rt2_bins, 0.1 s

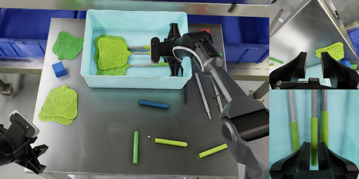R 519 -107 37, 41 23 -88, 90 4 43, 12. L 193 245 78, 37 -30 -88, 63 77 0, 28. Camera 16 9 842, 41 -2 -91, 2 -100 3

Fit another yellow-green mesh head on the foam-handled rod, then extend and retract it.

0 128 128 126 128 128 128 255 128 128 128 128 128 128 175
